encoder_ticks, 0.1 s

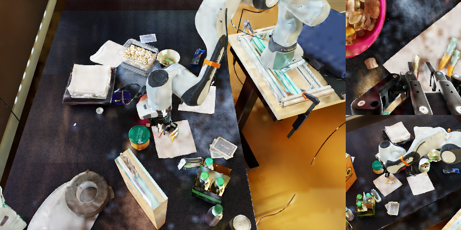R joints 5 51 14 -89 -15 137 -18, 665 208 20, -1 0 -100, -69 72 1, 23. Camera 811 755 1016, -18 -51 -84, -95 32 1
2105,2629,2205,1040,1873,3604,1847,23

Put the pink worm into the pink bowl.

2109,2643,2202,1060,1872,3601,1848,23
